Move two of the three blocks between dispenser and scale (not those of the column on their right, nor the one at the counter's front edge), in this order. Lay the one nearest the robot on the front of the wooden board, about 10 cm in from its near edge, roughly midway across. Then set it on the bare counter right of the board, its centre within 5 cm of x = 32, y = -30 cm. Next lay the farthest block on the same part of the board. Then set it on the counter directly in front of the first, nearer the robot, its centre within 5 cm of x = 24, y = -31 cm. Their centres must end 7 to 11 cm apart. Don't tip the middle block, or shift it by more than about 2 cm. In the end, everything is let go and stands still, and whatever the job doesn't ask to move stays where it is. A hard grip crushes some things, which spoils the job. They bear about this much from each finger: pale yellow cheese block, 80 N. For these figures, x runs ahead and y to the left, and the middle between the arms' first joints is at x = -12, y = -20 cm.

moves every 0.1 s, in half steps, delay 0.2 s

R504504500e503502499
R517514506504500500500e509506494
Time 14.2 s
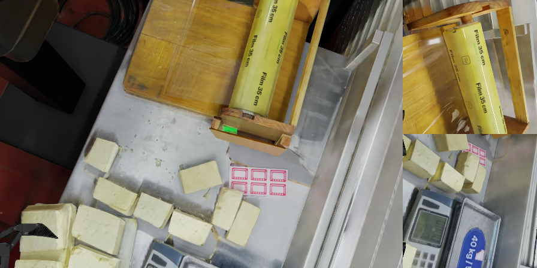C579 R423744225582557496497498400095e334725301 L495747405562559449438499422095e372706447

R539528512509498501500e519514488
R560542521512496500500e530520481
R580550530513494501500e539524479
R594558542515492502500e546526474
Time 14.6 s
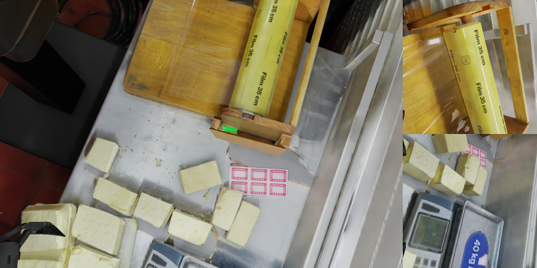C579 R429749227582558499497503400095e337727299 L495747405562559449438499422095e372706447

R609562553514488504500e556528471
R613566565515486507500e561528469
R618562575513486510500e567526468
R616560583508484514500e570522466
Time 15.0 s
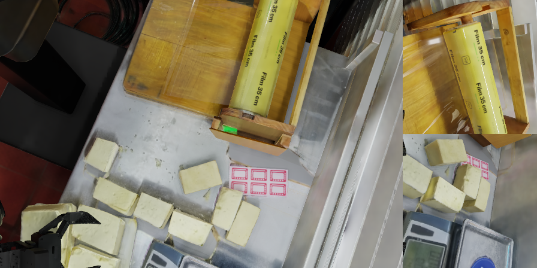C579 R448763237579561511503514401095e347732294 L495747405562559449438499422095e372706447

R610556589502480515500e570518466
R598554589498480518500e569514467
R586550586494480517500e568510469
R576542579490480517500e566506473
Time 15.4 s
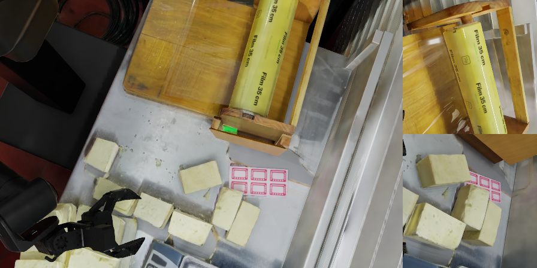C579 R471778255567571521513517402095e362736287 L495747405562559449438499422095e372706447

R561540568486482519500e562504472
R550534556482484517500e556500474
R538528545482486515500e549498478
R527522533481488512500e539496482
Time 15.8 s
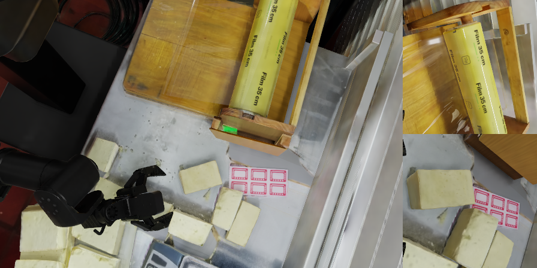C579 R481785267556580520521510403095e372737283 L495747405562559449438499422095e372706447

R520516521483490508500e533496485
R512512515489492507500e523496489
R507508507492496505500e516498493
R503502502e508498495
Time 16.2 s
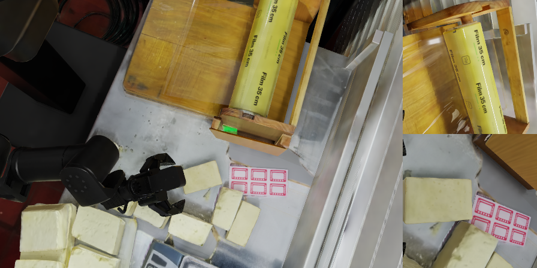C579 R484789272549586515527501404095e378736280 L495747405562559449438499422095e372706447

hold
hold
hold
hold
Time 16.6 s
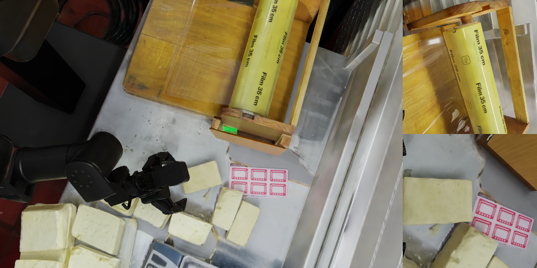C579 R485790272548587514528500404095e380736279 L495747405562559449438499422095e372706447

R507510500
R514520499
R515518502
R514518504502500501493
R517520503500500500493
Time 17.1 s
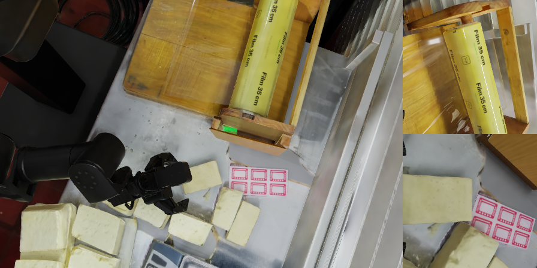C579 R487792272548587513528500404095e381736280 L495747405562559449438499422095e372706447

R514520504500500500494
R514520508
R515524507
R514520508
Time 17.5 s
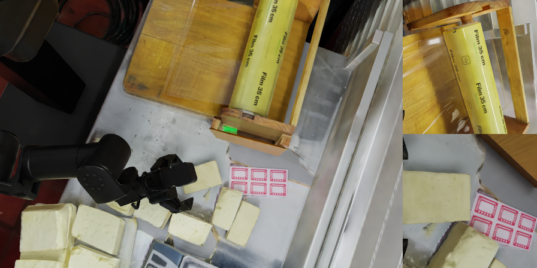C579 R490797272548587513528499404088e383737282 L495747405562559449438499422095e372706447

R512522507e506498494
R515522507e508496491
R510520499
R507508500500498500460
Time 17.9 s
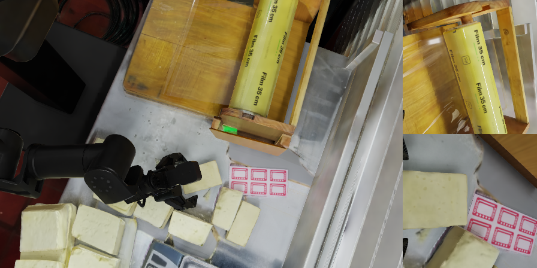C579 R492801273548587513527500404088e385737282 L495747405562559449438499422095e372706447

R503502502501500498460
R501500503501500498460
R498502499500500500460
R498502499500500500460
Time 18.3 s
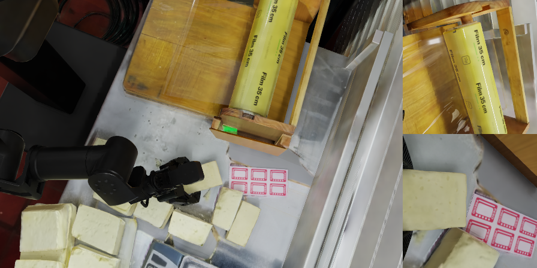C579 R493802274548586514528500404064e386736281 L495747405562559449438499422095e372706447

R498502499500500500460
R498502499500500500460
R495476504500498500490
R491450511500494500490
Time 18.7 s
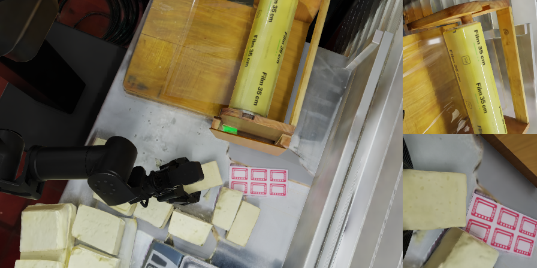C579 R492801274548587514528501404064e385736280 L495747405562559449438499422095e372706447

R476430539498480499490
R457426563498466496490
R444430576498460496490
R436436573498462499490
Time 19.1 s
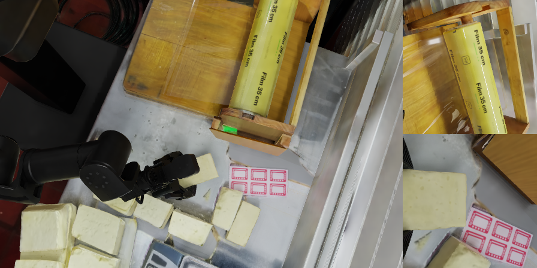C579 R485789284545586522543501410063e381734274 L495747405562559449438499422095e372706447

R451444561498468499490
R462454547498474499490
R482474522498486499490
R500486504
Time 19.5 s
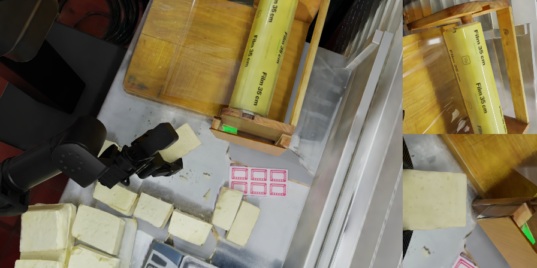C579 R475779296539587531561501420063e376731267 L495747405562559449438499422095e372706447

R504494498
R504494498
R504496498
R503496499
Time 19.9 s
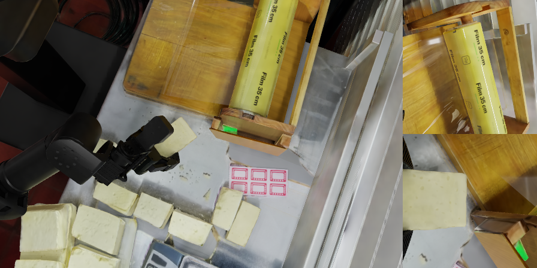C579 R475779296539587531561501421063e376730266 L495747405562559449438499422095e372706447

R503496499
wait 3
R504500512500498500490e506500501
R514502542503490499490e521502504
R529506586507480497490e542504507
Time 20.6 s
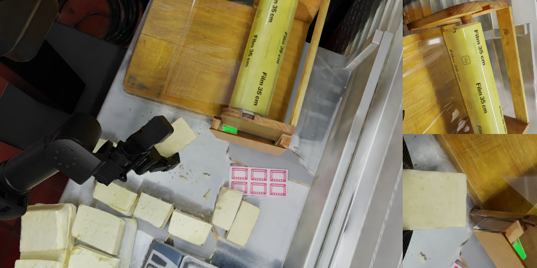C579 R476778296539587531562500421063e378730266 L495747405562559449438499422095e372706447

R536504628511468497490e563504513
R537500657511460497490e580502514
R533498675510454495490e594496515
R520498681506450494490e602488518
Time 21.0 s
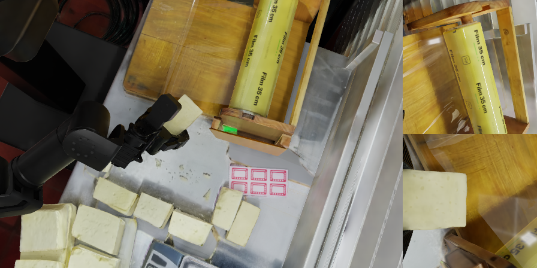C579 R481780319533584543576504435063e388730268 L495747405562559449438499422095e372706447

R504502674500448496490e605480520
R490506658499450494490e605470520
R479514633495452497490e599464519
R474524599489458498490e592458519
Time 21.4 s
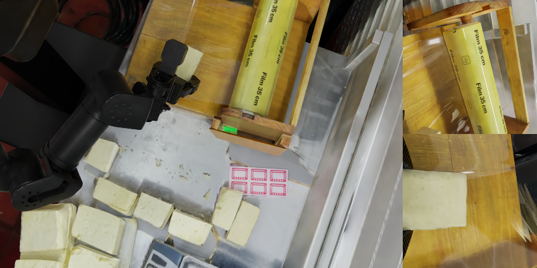C579 R482781354518581555594503465063e406727272 L495747405562559449438499422095e372706447

R477528572488464497490e581458517
R479528546488470497490e564462514
R485524524489480498490e548468510
R491516511492488498490e529480506
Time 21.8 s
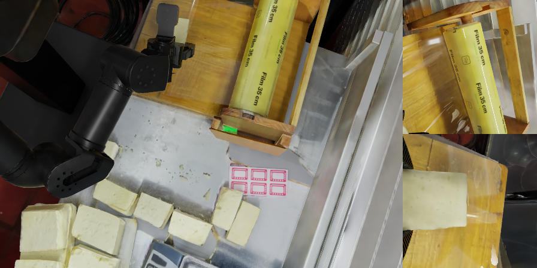C579 R475787371503585552600501492063e422720275 L495747405562559449438499422095e372706447

R498506503497494498490e512490503
hold
hold
hold
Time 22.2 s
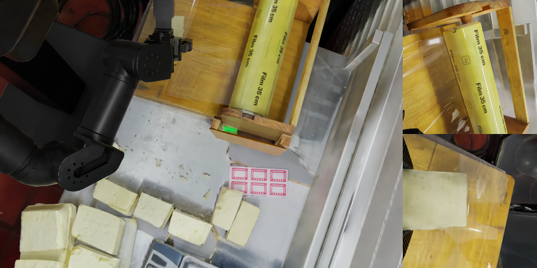C579 R475789371502587550600500496063e426717275 L495747405562559449438499422095e372706447

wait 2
R499504502
R499508502
R499512502
R499512502
R497510501
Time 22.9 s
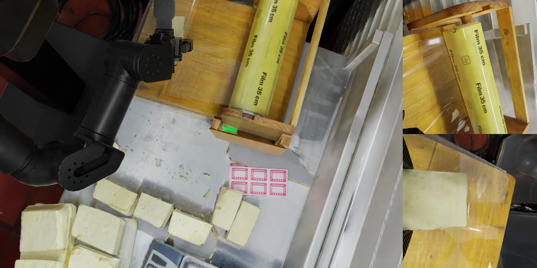C579 R475790371502587550600500496063e426717276 L495747405562559449438499422095e372706447

R500510500
R500510500
R498510499
R497508501
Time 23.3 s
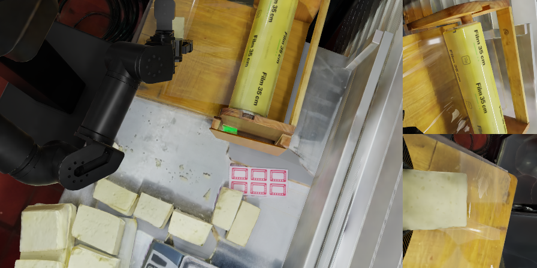C579 R475792371502587550600500496063e425718276 L495747405562559449438499422095e372706447

R497510501
R499510502
R499510502
R499510502
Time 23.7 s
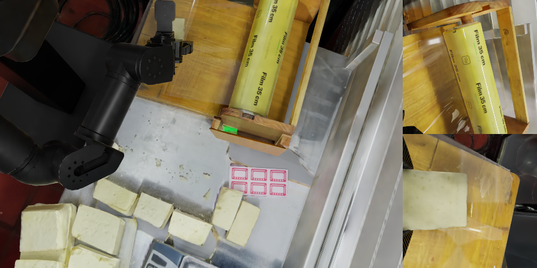C579 R475793371502587550600500496063e425718276 L495747405562559449438499422095e372706447

R497510501
R497506501500500500530
R497504501500500500530
R498502499500500500527
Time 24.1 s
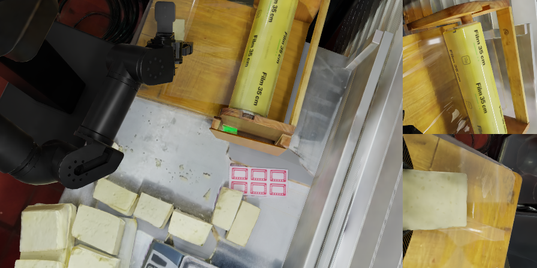C579 R475794372502587550600500496071e425718276 L495747405562559449438499422095e372706447

R498504499499502502514
R498504499
hold
hold
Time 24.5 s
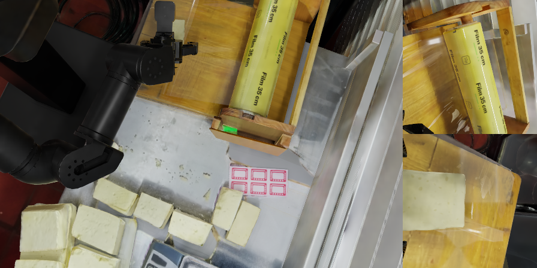C579 R475794372502587550600500496093e425719277 L495747405562559449438499422095e372706447

hold
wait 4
R500500500500500500460
R500500500500500500460
R500500500500500500460
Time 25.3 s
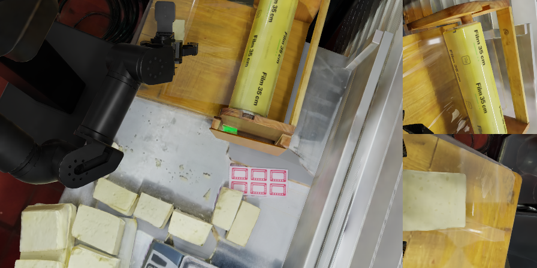C579 R475795372502587550600500495089e425719277 L495747405562559449438499422095e372706447

R500500500500500500460
R500500500500498500460
R498500499500498500460
R498502499500500500460
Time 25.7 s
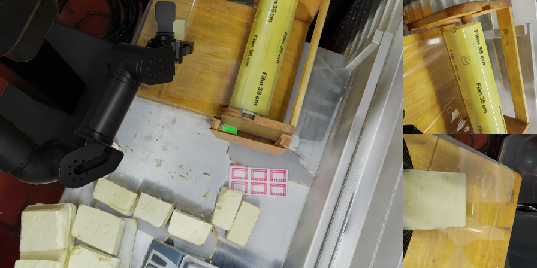C579 R475794372502587550600500495064e425719277 L495747405562559449438499422095e372706447

R497482498
R497464493
R488446469501510498490
R487438445502522497490
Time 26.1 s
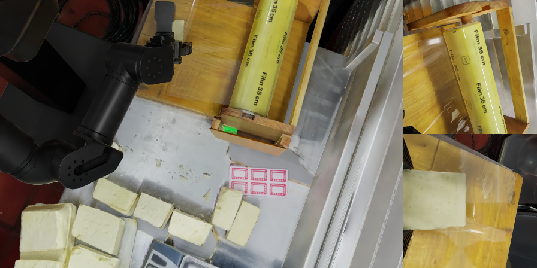C579 R473793371501587549600502495063e423719274 L495747405562559449438499422095e372706447

R475442433503524499490
R470444434503524499490
R479452447501520498490
R484462462503514499490
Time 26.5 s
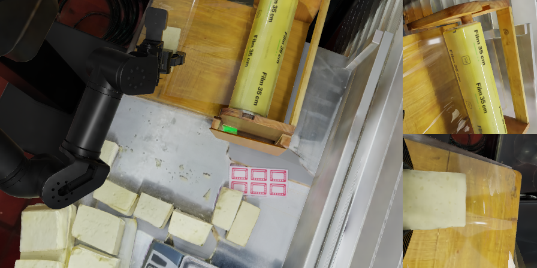C579 R469781358510587548598500478063e417719267 L495747405562559449438499422095e372706447

R492478483503506499490
R499492494
R502496501
R503494502
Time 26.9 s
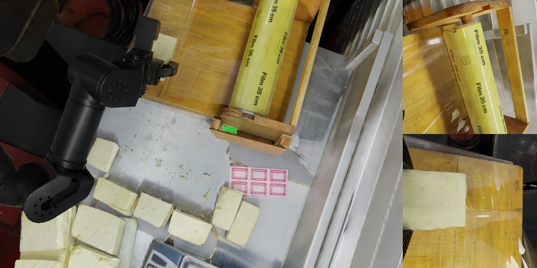C579 R467777353513587548596501472063e412719263 L495747405562559449438499422095e372706447

R503494502
R502494501
R502496501
hold
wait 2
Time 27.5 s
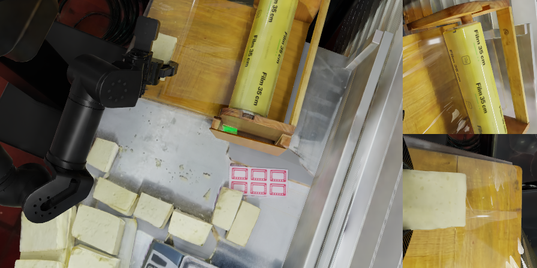C579 R467777353513587548596500473063e411719263 L495747405562559449438499422095e372706447

R504500498e498500499
R511506490e495498492
R521514478503502499490e491494485
R530522462e484490476
R536528445503502502490e480488471
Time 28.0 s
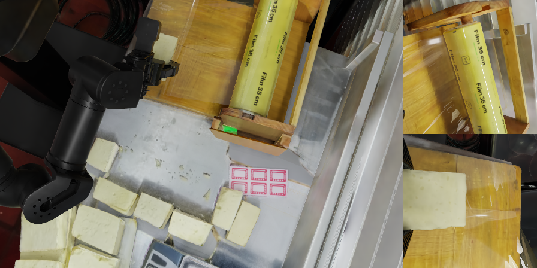C579 R469778352514586550596500473063e410719261 L495747405562559449438499422095e372706447

R540532431e476484466
R541536410503502499490e472480462
R537538398e467478458
R530538382498500499490e466476460
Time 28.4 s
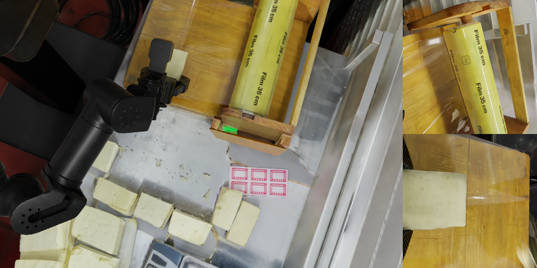C579 R476783341513584553597502474063e406716255 L495747405562559449438499422095e372706447

R523536375e466476463
R512534369497498501490e466474463
R501530365494496501490e467472466
R493524366493496500490e468472468
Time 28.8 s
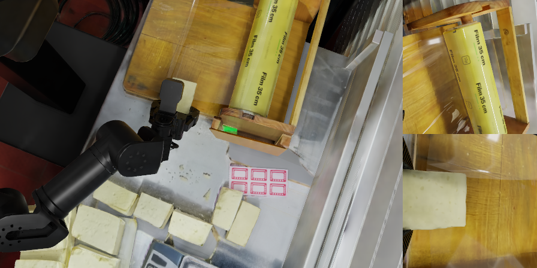C579 R481790315512584553597501477063e399710247 L495747405562559449438499422095e372706447

R489516376493496500490e470474472
R485512387494496501490e474476477
R482510407494496501490e478480482
R484508427494498501490e482486487
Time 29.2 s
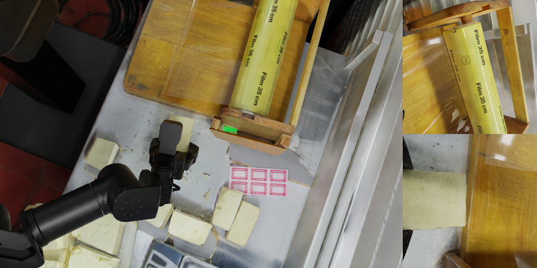C579 R479792295510585551598500482063e394706242 L495747405562559449438499422095e372706447

R490504456e489490491
R495502481e495496497
R496502495
hold
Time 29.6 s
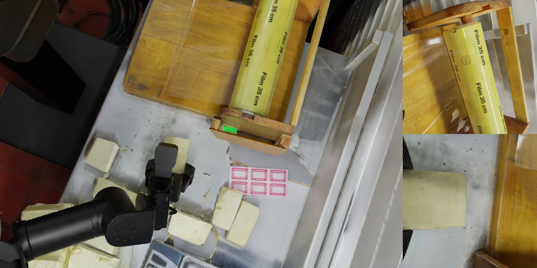C579 R477793285509587549598500483063e392704240 L495747405562559449438499422095e372706447

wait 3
R511506497500504500490
R521512496500508500490
R522510499500506500490
R523508500500506500490
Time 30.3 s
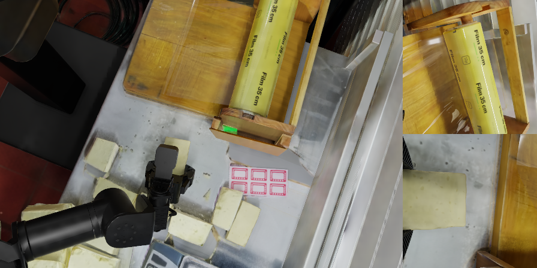C579 R478795284510587549598500480063e393705241 L495747405562559449438499422095e372706447

R527510498500510500490
R524508499500508500490
R524508499500508500490
R527510498500510500490
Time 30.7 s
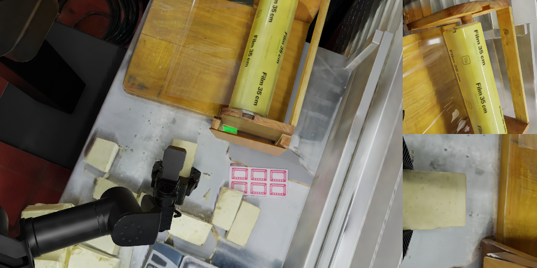C579 R482797284512587548597500475063e395706243 L495747405562559449438499422095e372706447

R524508499501508498490
R523510500501508498490
R525514497500510500490
R516512501500506500490
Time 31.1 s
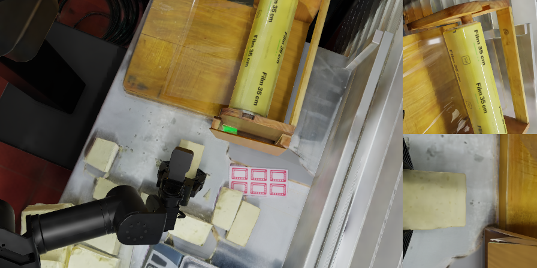C579 R486799283515587547595500470063e397708244 L495747405562559449438499422095e372706447

R510510504
R506512501
R504510500500500500521
R502504501500500500521
